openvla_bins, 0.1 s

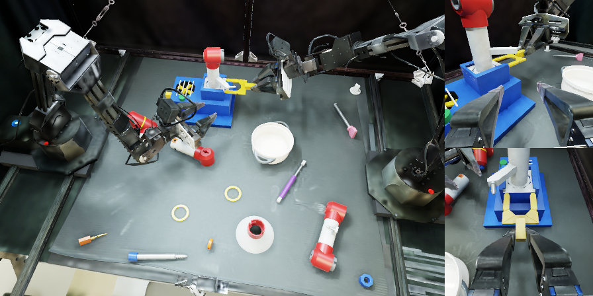R 94 -185 915, -85 19 49, 12 -84 53, 13. L -43 -105 874, 76 -54 35, 64 62 -44, 48. Camera 777, -2 -54 -84

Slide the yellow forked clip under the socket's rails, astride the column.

128 128 128 128 128 128 0 128 128 128 128 128 128 195
